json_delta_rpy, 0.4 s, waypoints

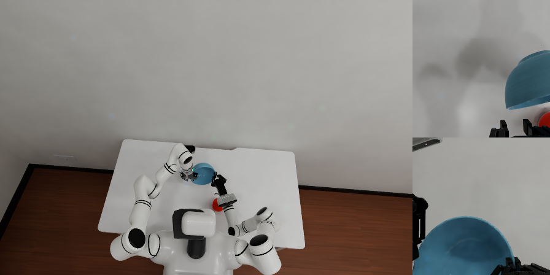R 423 -66 187, 93 37 -5, 37 -93 -6, 5. L 371 72 221, 2 -4 -100, 3 -100 4, 28. Camera -84 -26 1471, 50 2 -87, 6 -100 1

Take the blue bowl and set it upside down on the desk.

{"right": {"position": {"x": -0.1, "y": 0.2, "z": -0.2}, "grip": 0.00}, "left": {"position": {"x": 20.8, "y": 2.8, "z": -31.0}, "rotation": {"roll": 0.3, "pitch": -0.4, "yaw": -0.2}}}
